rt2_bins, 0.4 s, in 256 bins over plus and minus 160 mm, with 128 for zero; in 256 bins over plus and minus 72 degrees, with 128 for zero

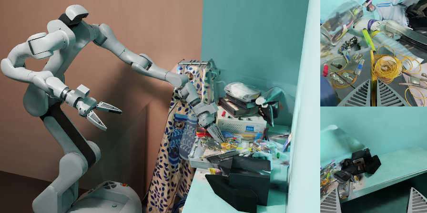R 344 -265 301, 92 1 -38, -10 -96 -28, 119. L 775 161 76, 64 -17 -75, -26 -97 0, 8. Camera 1074 -1599 916, -33 88 -34, 94 35 0

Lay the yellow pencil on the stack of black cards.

0 128 128 128 128 128 128 3 129 131 130 128 128 130 244
